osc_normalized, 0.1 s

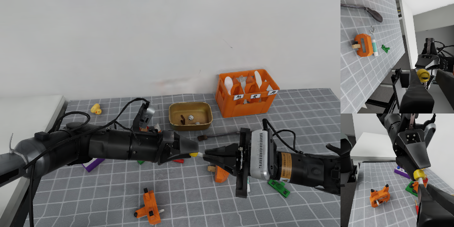R 216 -32 235, 28 94 -21, 96 -25 15, 3. L 226 12 247, 7 -94 -33, -22 -34 91, 34. Camera 11 42 616, 66 2 -75, -1 -100 -3

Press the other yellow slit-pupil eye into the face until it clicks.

[0.004, 0.001, -0.001, 0.000, 0.000, 0.000, 1.00, -0.006, 0.013, -0.002, 0.004, 0.005, -0.004, 0.31]
